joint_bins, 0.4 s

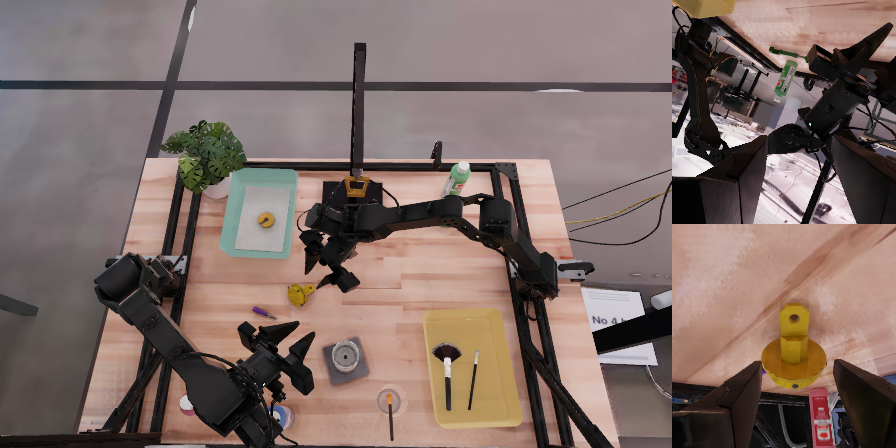R joints -10 130 93 -21 -31 141, 9 82 59, -42 53 -74, -79 -62 0, 43. L joints -44 114 94 -74 -69 63, -149 87 229, 68 -65 -34, 54 76 -36, 40. Camera -296 12 1025, 43 2 -90, 1 -100 -1

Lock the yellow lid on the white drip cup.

131 135 131 135 129 131 140 128 128 128 128 128 128 129
